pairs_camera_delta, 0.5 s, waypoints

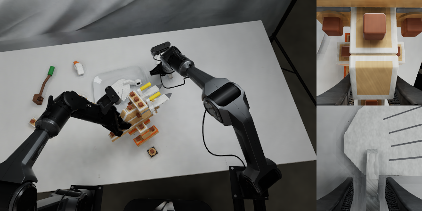R 41 -162 949, -1 2 100, 93 -38 2, 36. L -115 58 731, 61 28 74, 52 56 -65, 31. Camera 840, -6 -40 -92

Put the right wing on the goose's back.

R: position x=+1 y=-8 z=-1 rotation rx=+1.6 ry=-0.6 rz=+0.2 grip=-36 | L: position x=+0 y=+0 z=+0 rotation rx=-0.1 ry=+0.0 rz=+0.0 grip=-31
